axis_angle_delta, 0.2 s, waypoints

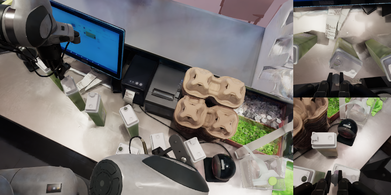R 211 -15 266, 32 -31 -89, -71 -71 0, 17. L 360 507 242, -18 2 -98, -12 -99 1, 17. Camera 105 27 906, 41 18 -89, 41 -91 0

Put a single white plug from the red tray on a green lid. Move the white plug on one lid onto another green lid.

right position: -1.0 1.6 -1.7; rotation: -0.15 0.00 -0.99 3.4; gripper: 0.0
left position: -0.3 0.4 -0.3; rotation: 0.29 0.45 -0.85 1.0; gripper: 0.0
